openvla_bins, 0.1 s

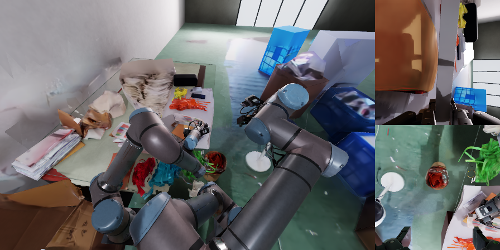R 303 0 702, 1 26 97, -100 -4 2, 88. L 102 11 1117, 28 -31 91, 16 -92 -36, 21. Camera 923, 1 -69 -72

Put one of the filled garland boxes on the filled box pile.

128 128 128 128 128 128 255 128 126 126 131 128 128 0
